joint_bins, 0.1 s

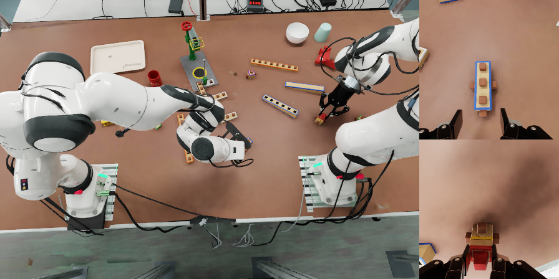R joints -6 0 -9 -160 18 133 13, 253 -549 52, -34 32 -88, -69 -72 0, 31. L joints -81 24 1 -124 62 166 -86, 91 -106 82, 30 -39 -87, -80 -60 0, 54. Camera -257 11 1030, 39 -1 -92, -5 -100 -1

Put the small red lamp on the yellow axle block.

127 127 128 127 130 128 124 1 128 128 128 128 128 128 128 155
